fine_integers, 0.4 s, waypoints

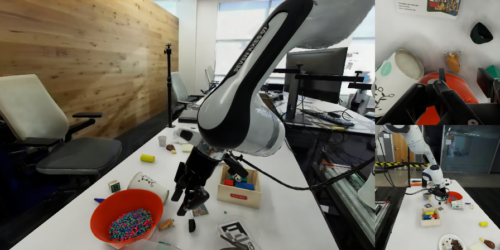R 574 220 71, 38 21 -90, -63 78 -8, 47. Camera 441 585 430, 28 -90 -33, -95 -30 1
57426,22031,7056,-9217,25378,1012,4726

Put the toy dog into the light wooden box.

59787,23551,2019,-8678,25042,1531,4704
